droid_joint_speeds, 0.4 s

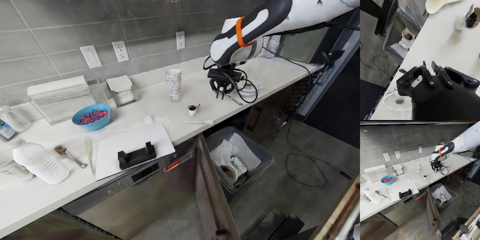R joints 24 31 -30 -98 18 129 43, 682 -35 68, 6 -4 -100, 84 55 3, 26. Camera 245 466 451, 67 -37 -65, -52 -85 -5

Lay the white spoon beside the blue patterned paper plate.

[0.35, -0.03, -0.14, -0.10, 0.08, -0.02, 1.33, 0.65]
